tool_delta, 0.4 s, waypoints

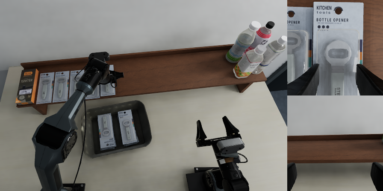R 275 660 226, -17 0 99, 98 3 17, 100. L -155 722 449, -3 93 38, 99 -2 13, 46. Camera 902, 2 89 45, 100 -2 0

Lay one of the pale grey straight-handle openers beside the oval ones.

R500500500500500500500 L495499519502499500493
